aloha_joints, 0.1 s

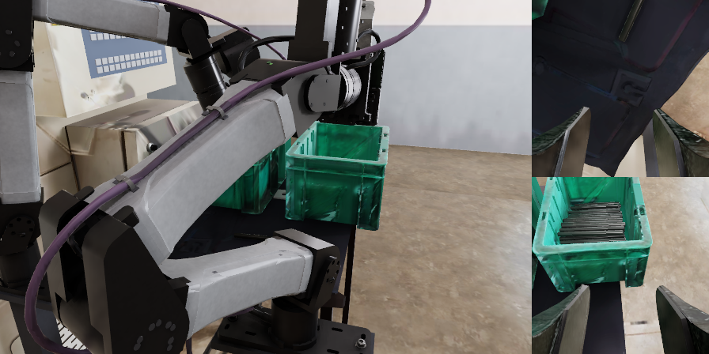R joints -23 17 39 -29 -19 -2, 208 -262 292, 99 -8 -12, -8 -100 -1, 50. L joints -46 97 86 -57 4 15, 245 -35 163, 19 -31 -93, -88 -47 -3, 48. Camera -418 -317 424, 89 27 -37, 29 -96 -1
[-0.811, 1.702, 1.494, -0.999, 0.071, 0.255, 0.56, -0.409, 0.294, 0.675, -0.499, -0.328, -0.035, 0.57]

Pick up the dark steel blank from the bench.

[-0.839, 1.813, 1.580, -0.979, 0.140, 0.393, 0.55, -0.417, 0.289, 0.669, -0.480, -0.345, -0.029, 0.58]
